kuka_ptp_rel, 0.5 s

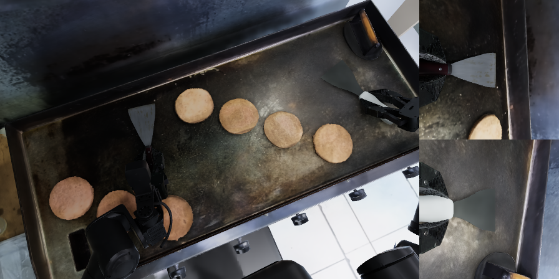R joints 10 -31 -50 -100 1 36 73, 391 -581 10, 78 27 -57, 33 -94 1, 31. L joints -12 36 -30 -134 74 47 64, 468 100 11, 82 -12 -56, -14 -99 0, 19. Camera 214 9 805, 27 -11 -96, -36 -93 0

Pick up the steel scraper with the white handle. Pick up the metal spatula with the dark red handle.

R: PTP_REL {A1 -0.23, A2 -2.64, A3 -1.88, A4 -4.88, A5 -0.35, A6 6.98, A7 2.31}
R: GRIP(0.0)
L: PTP_REL {A1 -4.33, A2 -1.27, A3 3.15, A4 -2.27, A5 10.64, A6 4.73, A7 8.13}
L: GRIP(0.0)
